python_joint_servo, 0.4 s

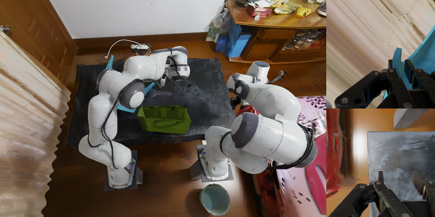R joints -24 -29 -6 -160 -10 122 -23, 255 -472 910, -19 -1 -98, 1 100 -2, 50. L joints -24 29 -24 -103 66 47 79, 455 185 1078, -2 100 8, 73 7 -68, 21. Camera -197 42 1842, 46 -3 -89, -7 -100 0
right.servo_j([-0.416, -0.510, -0.102, -2.800, -0.173, 2.122, -0.407])
right.gripper.move(0.050)
left.servo_j([-0.422, 0.499, -0.420, -1.795, 1.144, 0.813, 1.387])
left.gripper.move(0.021)

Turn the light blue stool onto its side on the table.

right.servo_j([-0.359, -0.539, -0.033, -2.693, -0.078, 2.059, -0.281])
right.gripper.move(0.051)
left.servo_j([-0.419, 0.491, -0.420, -1.803, 1.145, 0.818, 1.401])
left.gripper.move(0.000)
